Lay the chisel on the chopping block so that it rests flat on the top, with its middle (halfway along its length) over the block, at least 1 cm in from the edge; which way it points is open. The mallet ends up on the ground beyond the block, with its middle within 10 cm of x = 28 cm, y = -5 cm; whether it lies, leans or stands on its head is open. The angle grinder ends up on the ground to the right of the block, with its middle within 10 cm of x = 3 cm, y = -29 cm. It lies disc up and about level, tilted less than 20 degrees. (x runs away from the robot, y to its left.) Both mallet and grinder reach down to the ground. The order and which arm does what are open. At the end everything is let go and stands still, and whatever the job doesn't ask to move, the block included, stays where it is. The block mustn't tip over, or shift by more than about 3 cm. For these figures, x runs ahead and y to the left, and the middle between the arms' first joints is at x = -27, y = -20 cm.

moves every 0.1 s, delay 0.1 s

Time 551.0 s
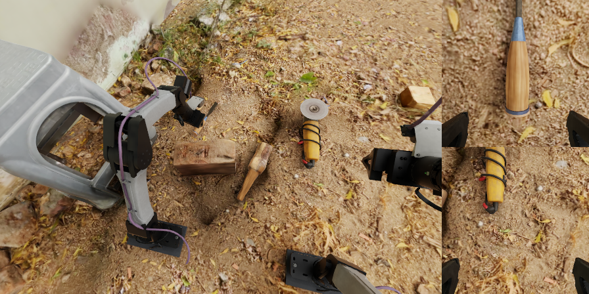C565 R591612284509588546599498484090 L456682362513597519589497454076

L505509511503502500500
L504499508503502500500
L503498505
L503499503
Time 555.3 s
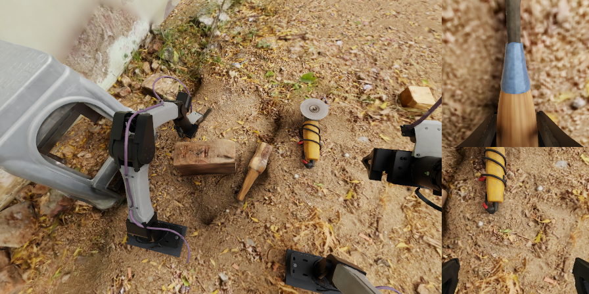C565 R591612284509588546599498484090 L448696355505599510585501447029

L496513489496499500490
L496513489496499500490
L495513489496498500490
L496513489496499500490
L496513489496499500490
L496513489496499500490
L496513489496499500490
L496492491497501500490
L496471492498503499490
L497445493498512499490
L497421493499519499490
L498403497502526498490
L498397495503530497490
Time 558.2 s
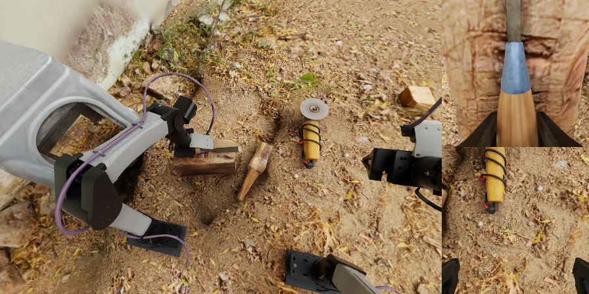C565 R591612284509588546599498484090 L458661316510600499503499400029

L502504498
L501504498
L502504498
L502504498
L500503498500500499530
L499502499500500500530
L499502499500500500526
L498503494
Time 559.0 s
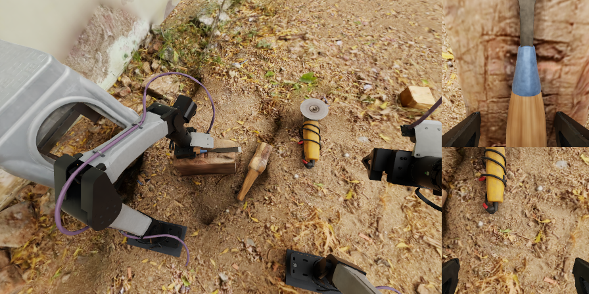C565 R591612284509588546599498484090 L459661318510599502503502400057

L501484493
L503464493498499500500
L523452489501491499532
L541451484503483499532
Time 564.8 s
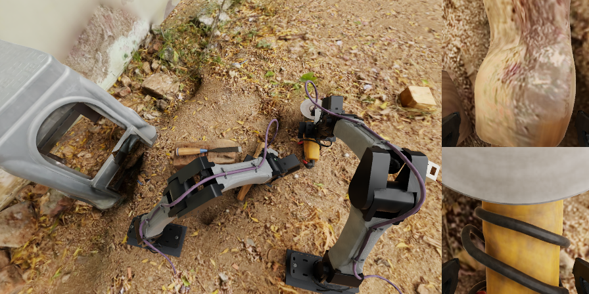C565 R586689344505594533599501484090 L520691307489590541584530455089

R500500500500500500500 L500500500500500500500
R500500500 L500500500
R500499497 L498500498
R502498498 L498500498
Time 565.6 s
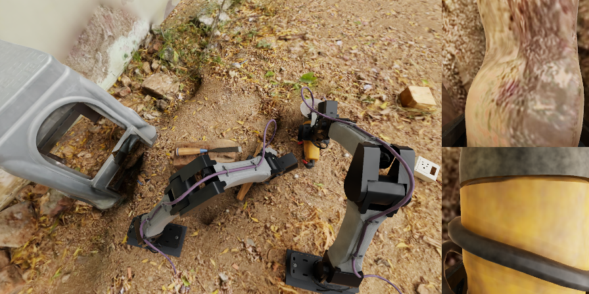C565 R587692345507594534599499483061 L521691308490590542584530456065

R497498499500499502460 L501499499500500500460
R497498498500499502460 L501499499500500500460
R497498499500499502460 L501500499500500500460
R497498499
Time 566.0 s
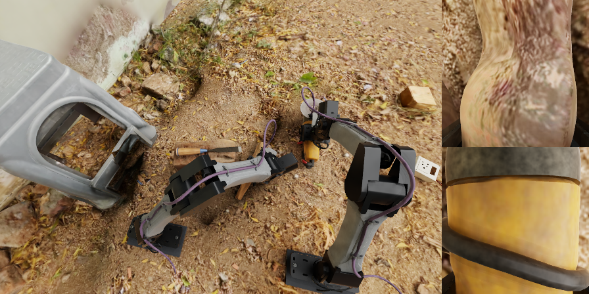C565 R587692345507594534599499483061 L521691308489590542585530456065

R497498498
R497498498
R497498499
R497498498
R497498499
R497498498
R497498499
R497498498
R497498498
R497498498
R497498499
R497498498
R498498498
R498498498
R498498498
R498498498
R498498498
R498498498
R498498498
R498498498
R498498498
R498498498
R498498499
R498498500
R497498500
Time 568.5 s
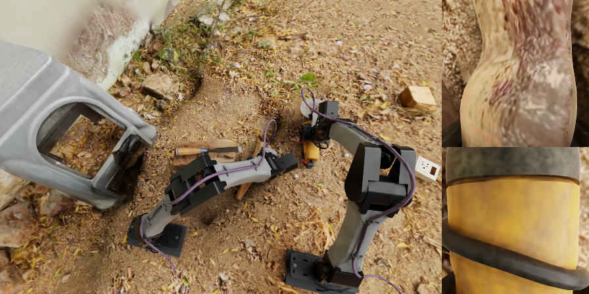C565 R587692345507594534599499483061 L521691308489590542585530456065

R497498500 L502474505503501497490
R498498500 L505449511507500495490
R498498500 L504422513510501492490
R498498500 L505396515514503488490
R499475513507500500490 L506375520516504485490
R501451527514500499490 L505367524518504485490
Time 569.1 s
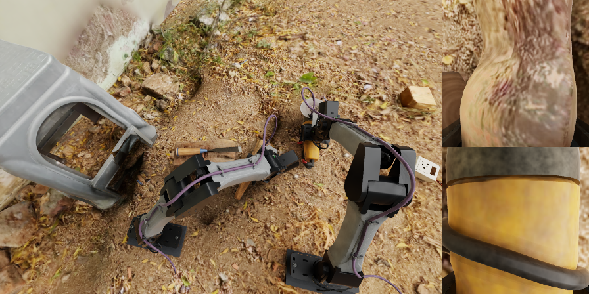C565 R587692345507594534599499483061 L520677308492590544584530455065

R502429538520500498490 L497375534515504489490
R503407547525500497490 L485388543512504493490
R495385537525500497490 L471410558509504498490
R488365529526500497490 L462425568508505499490
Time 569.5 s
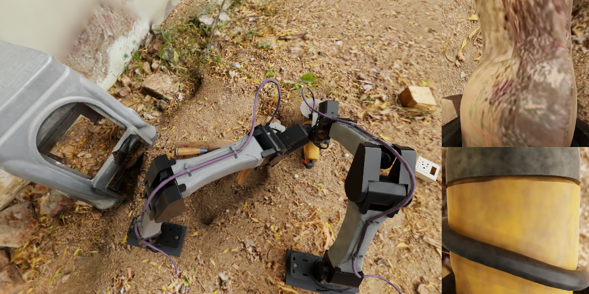C565 R586691343505595531599500484061 L520649320500586551586526455065

R474358517528501496490 L460444574507507499490
R462357511531501496490 L464459575506509499490
R452376506533502496490 L471473575506511498490
R448402500532503496490 L478482577506512497490
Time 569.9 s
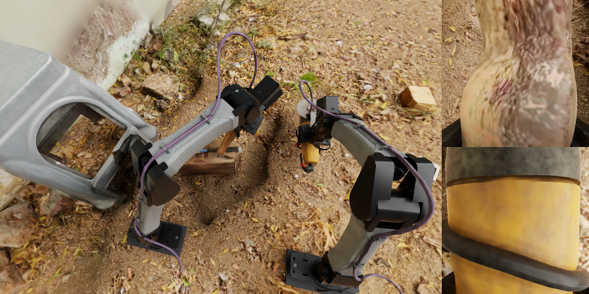C565 R573673332501596529599502487061 L504639344497585552585530456065

R448427495529505497490 L484498574507513496490
R452442494527508498490 L488507574508513495490
R455449500528510498490 L494522563509512494490
R455449507531511499490 L501532557511512493490
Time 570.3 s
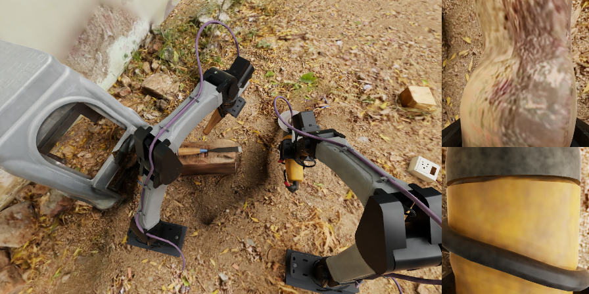C565 R553674311501597522600501491061 L492650363496588548581531450065

R458458519534511500490 L509543546510511494490
R460470528536511501490 L514549539508511495490
R471479541535511502490 L517548537506509496490
R480484549534511502490 L516545534505508497490
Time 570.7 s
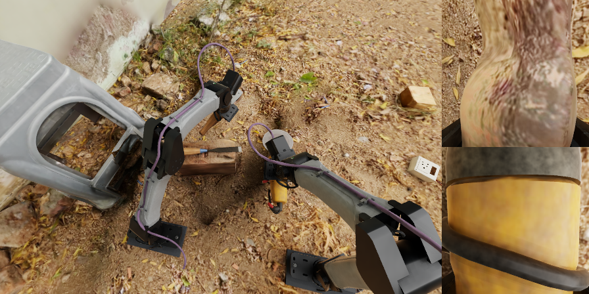C565 R539682297502597522600500492061 L490675370496590543575531442065

R488482558533511502490 L513529532506506496490
R492484564533511501490 L512512533509504494490
R496496548524508498490 L510504526508503493490
R501507529514506497490 L508512516504503494490
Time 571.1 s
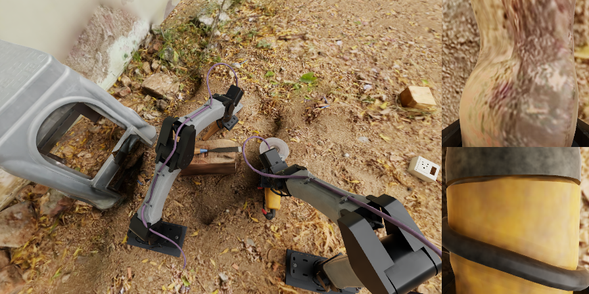C565 R538690295503597525599500487060 L489692372494592539573531439065

R500499529514505497490 L507510510502503495490
R500497529513504498490 L506507507501503496490
R500496529512503498490 L504504504500503497490
R500496529511503498490 L504504504500503497490
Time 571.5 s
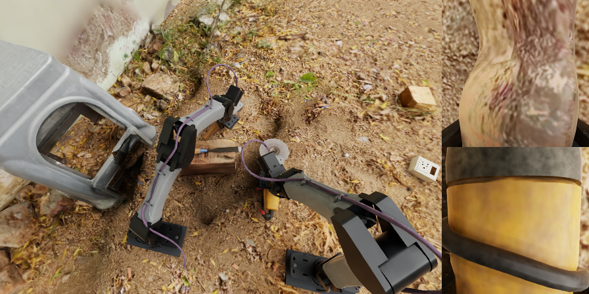C565 R538691295504596528599499486061 L490693374495591541573532439065

R500495529511503499490 L504504504500503497490
R500495529511503499490 L504504504500503497490
R500495529511503499490 L504504504500503497490
R500495529511503499490 L504504504500502497490
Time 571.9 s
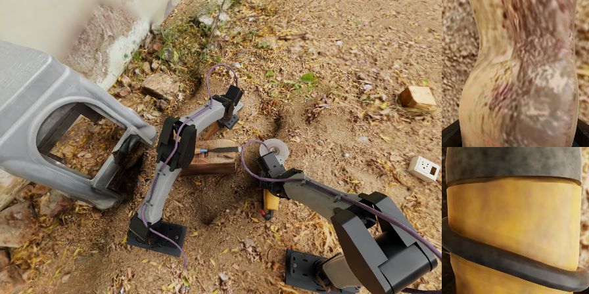C565 R538691295504596528599499486061 L490693374495591541572532439065

R500495529511503498490 L503504503500502497490
R500495529511503498490 L503504502500501497490
R500495529511503499490 L503504501
R500495529511503499490 L502504500
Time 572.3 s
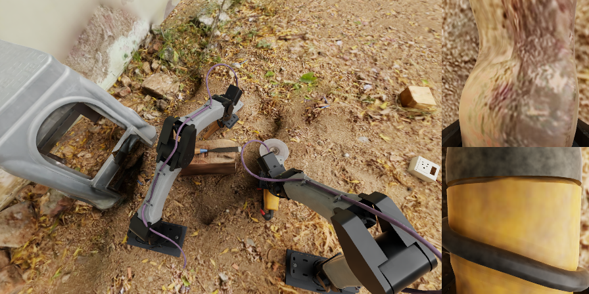C565 R538691295504596528599499486061 L490693375497591542572532438065

R500495529511503499490 L502504499
R500495529511503499490 L502504499
R500495529511503498490 L502504499
R500495529511503499490 L502504499
R500495529511503499490 L502504499
R500495529511503499490 L502504499
R500495529511503498490 L502504499
R500495529511503499490 L502504498
R501496514505502499530 L500502498499500500526
R501497498499500500530 L499500498499500501526
R501497499499500500526 L499500498499500501523
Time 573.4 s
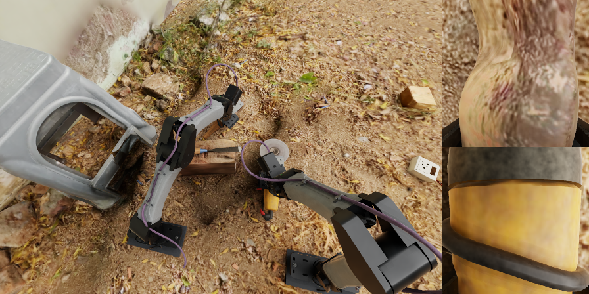C565 R537691295503596527599501487088 L490693376497591542572531438089

R503496500 L499500497
R504481500502501498500 L500484492
R504466498502502497500 L500469487
R503447495503502497500 L501448480
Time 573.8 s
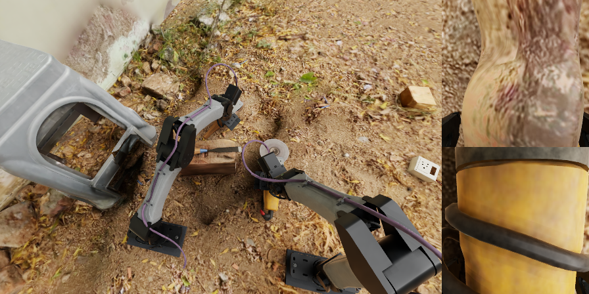C565 R537688292501597525599502487089 L490693376498591542572531438089

R502435494503502497500 L501426474
R501431494503502496500 L502409473
R502432492502502496500 L505400473504500499500
R505443490500503495500 L505409475504499499500
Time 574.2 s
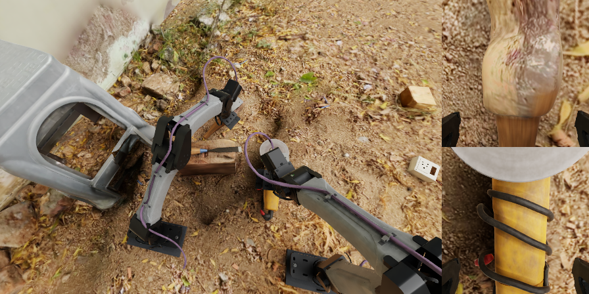C565 R535667290498596528599505488089 L490678370497592539571529436089

R507451490500503494500 L503421477503499500500
R507470494500503494500 L499444483
R507483499501503494500 L496462486
R507491504502503494500 L495471488
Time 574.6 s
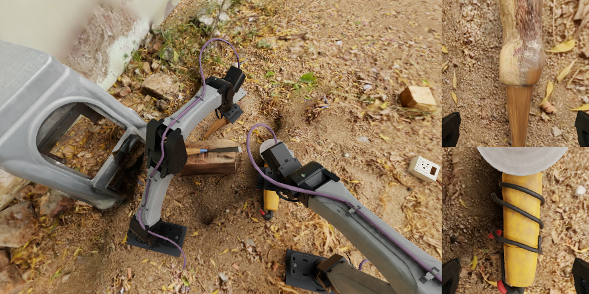C565 R535657285500597525599504487089 L492666366498592539571529436089

R505492508504502495500 L496472491503498501500
R504491512505502496500 L498471494504498500500
R503490513506502496500 L499471494504498500500
R503490514506502496500 L499471494504498500500
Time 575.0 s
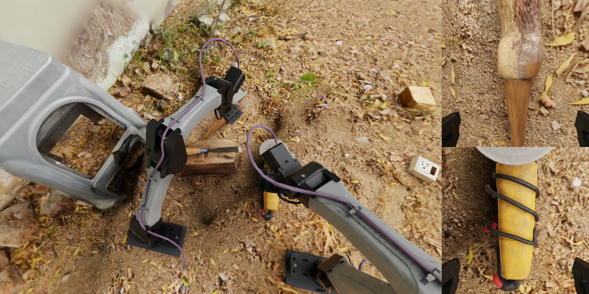C565 R536658284501597523599502487089 L491666366497592538571529435089

R502490514506502496500 L499471495504498500500
R502490515506502496500 L499470496505499500500
R502490515507502496500 L500470496505499500500
R502490515507502497500 L500470496505499500500
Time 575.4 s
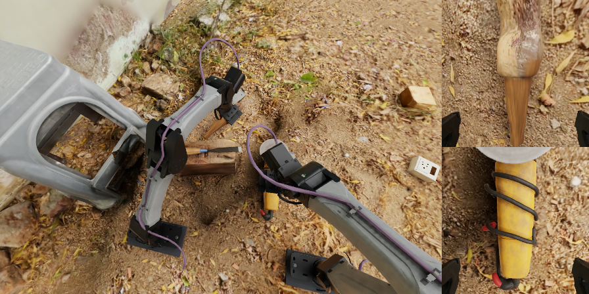C565 R536657284501597522599502487089 L491666365497593537571528435089

R502491515506502496500 L500470496505499500500
R502491515507502496500 L500470496505499500500
R502491515507502496500 L500470496505499500500
R502491515507502497500 L500470496505499500500
R502491515507502497500 L500471497505499499500
R502491515507502496500 L500475499505499499500
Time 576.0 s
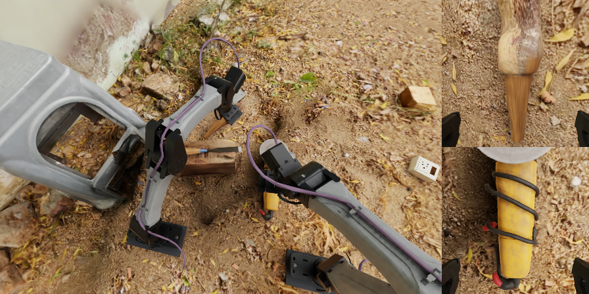C565 R536657284501598522599502487089 L491662364496592539571530436089

R502491515506502496500 L499485501503499499500
R502491515506502496500 L499496501
R502491515507502496500
R502491515507502497500 L499502500
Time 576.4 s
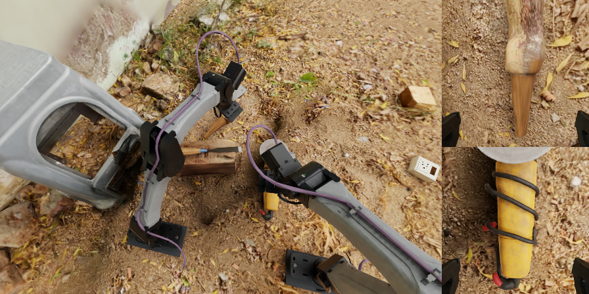C565 R536657284501598522599502487089 L491658364497591541571531437089

R502491515507502496500 L499502501
R503491515507502496500
R502491515507502496500
R502491515507502496500
R503491515507502497500
R503491515507502496500
R503491515507502496500
R503491515507502496500
R503491515507502497500
R503491515507502497500 L500502500
R503491514506502497500 L500502500
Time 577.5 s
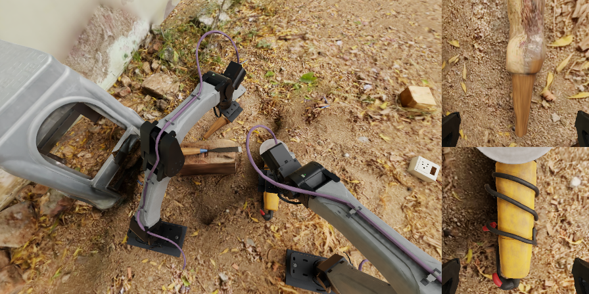C565 R536657284501597522599502487089 L491658364497591542571531437089

R503492513506502497500 L500502500
R503492513506502497500 L500503500
R503492513506502497500 L500503500
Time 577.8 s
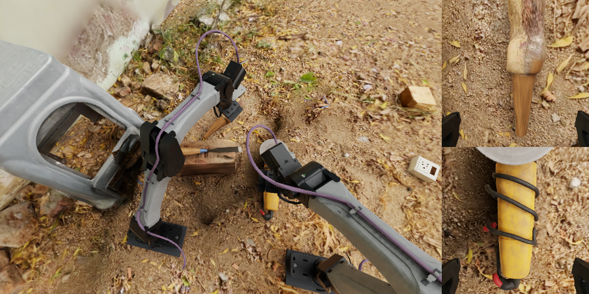C565 R536657284501597523599502487089 L491657365497591542572531438089

done
